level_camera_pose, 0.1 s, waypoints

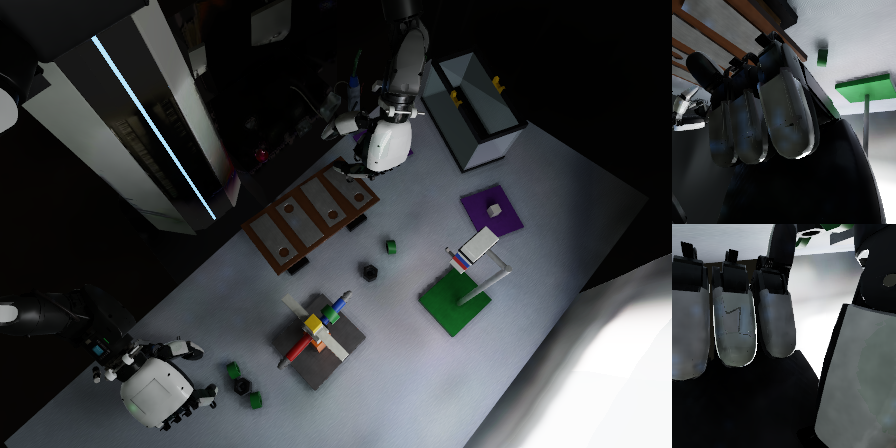R -242 824 28, 69 63 36, -46 -1 89, 49, tips 39 105 69, 40 31 75, 23 74 8, 39 72 -5, 53 72 -17. L -3 706 423, -93 35 -13, 34 64 -69, 42, tips 29 -106 73, 31 -38 76, 19 -74 9, 32 -73 -5, 47 -73 -20. Camera 857, 0 93 36, 100 0 0
R440706257569563536454499589049t500500500i500500500m500500500r500500500l500500500 L499677356407535487534564431042t500500500i500500500m500500500r500500500l500500500

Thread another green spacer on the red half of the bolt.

R442706256569563536454499589049t500499500i500501500 L499677356407535486534564431048t500501500i500499500
